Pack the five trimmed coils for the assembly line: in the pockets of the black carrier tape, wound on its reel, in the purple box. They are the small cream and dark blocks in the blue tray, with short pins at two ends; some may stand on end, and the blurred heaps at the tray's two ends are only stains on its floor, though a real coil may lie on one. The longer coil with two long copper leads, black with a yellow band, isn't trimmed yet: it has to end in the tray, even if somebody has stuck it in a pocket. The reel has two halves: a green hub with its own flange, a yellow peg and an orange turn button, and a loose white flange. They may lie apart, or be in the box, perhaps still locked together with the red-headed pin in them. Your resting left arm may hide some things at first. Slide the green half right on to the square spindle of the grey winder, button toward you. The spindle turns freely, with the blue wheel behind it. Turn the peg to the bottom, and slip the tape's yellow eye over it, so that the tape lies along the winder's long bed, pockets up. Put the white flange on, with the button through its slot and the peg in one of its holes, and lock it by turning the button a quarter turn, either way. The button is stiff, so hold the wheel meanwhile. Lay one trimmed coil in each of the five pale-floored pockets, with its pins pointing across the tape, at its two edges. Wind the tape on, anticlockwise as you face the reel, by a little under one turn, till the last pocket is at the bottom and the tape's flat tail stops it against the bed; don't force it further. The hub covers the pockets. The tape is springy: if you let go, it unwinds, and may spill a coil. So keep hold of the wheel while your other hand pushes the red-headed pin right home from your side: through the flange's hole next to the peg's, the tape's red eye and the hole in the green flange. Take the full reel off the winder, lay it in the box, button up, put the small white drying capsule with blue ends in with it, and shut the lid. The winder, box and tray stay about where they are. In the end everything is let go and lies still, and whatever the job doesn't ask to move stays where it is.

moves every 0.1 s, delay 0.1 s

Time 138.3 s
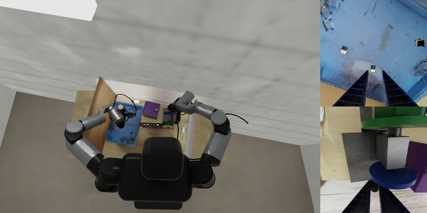C573 R522822338483599500402483505017e575719293 L423831317501600500526500404029e387723280

L490504499499504501500
L493503499499503500500
L493503500500503500500
L492503499500503501500
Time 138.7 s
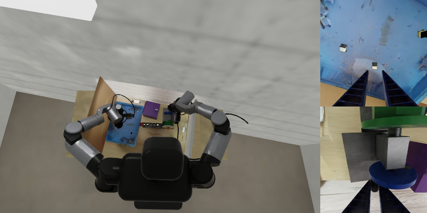C573 R522822338483599500402483505017e575719293 L420832317501600500521500402029e386723279

L492504499500503501500
L494503499
L496502499
L498501500
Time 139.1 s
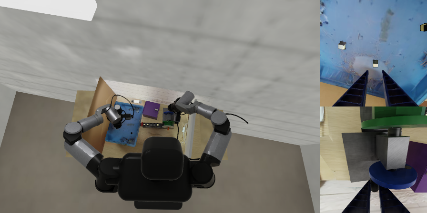C573 R522822338483599500402483505017e575719293 L418832317500600500519500402029e386723278

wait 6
L500507499500503500500
L501514499500505500500
L501518498
L500517499
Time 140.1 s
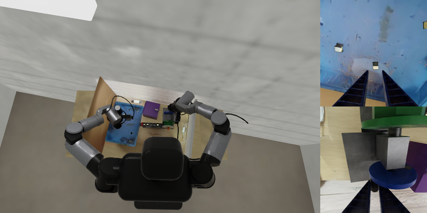C573 R522822338483599500402483505017e575719293 L418837317500600500514500401029e386725279

L499510499500500500470
L500503500500500500470
L500500501500500500484
L500500501500500500491
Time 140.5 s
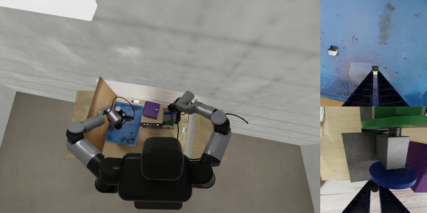C573 R522822338483599500402483505017e575719293 L418839317500600500515500401010e387727279

L501500501500500500491
L501500500500500500491
L501484500
L501467501
L502475504
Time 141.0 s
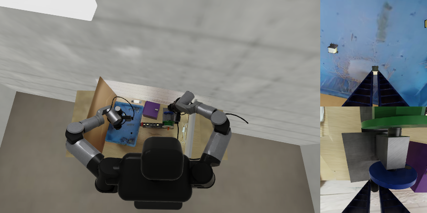C573 R522822338483599500402483505017e575719293 L417833316499600499515499401010e386725279

L503492502
hold
hold
hold
